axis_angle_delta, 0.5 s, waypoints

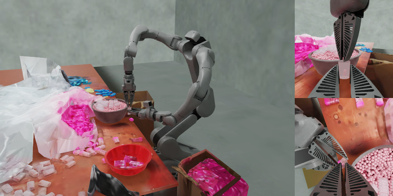R 471 -77 147, 2 4 -100, 95 -31 0, 9. L 465 -64 111, 49 -87 -10, -87 -49 -1, 33. Camera 983 1678 869, -33 -88 -34, -94 35 0

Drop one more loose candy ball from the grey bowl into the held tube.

right position: 0.1 0.2 0.2; rotation: 0.65 -0.74 -0.19 0.1; gripper: 0.7
left position: 0.0 0.0 0.0; rotation: -0.51 0.79 0.35 0.1; gripper: 2.3
